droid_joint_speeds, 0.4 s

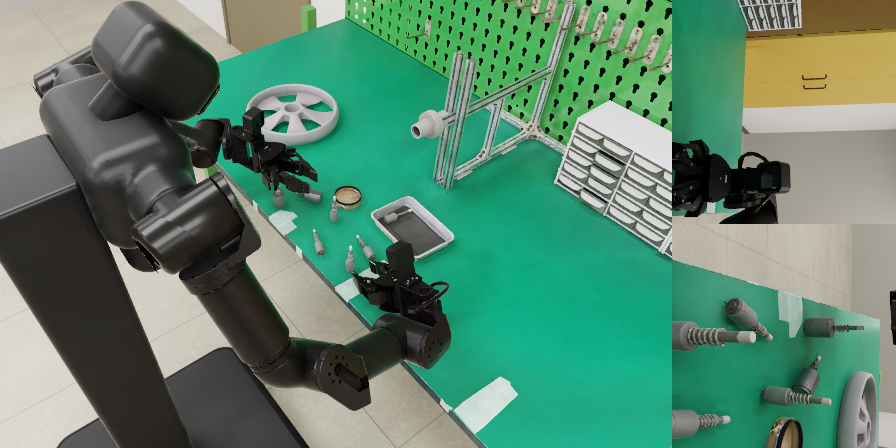R joints -13 -30 24 -64 -13 -19 76, 402 -140 42, -1 94 -35, 100 1 0, 48. L joints -12 51 -51 -93 44 -27 -34, 405 83 166, 32 -95 0, -95 -32 0, 29. Camera -158 -785 1059, 42 57 -71, 81 -59 0

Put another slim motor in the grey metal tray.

[-0.03, 0.16, 0.09, 0.06, 0.13, 0.01, -0.16, 0.61, 0.00, 0.00, 0.00, 0.00, 0.00, 0.00, 0.00, 0.72]
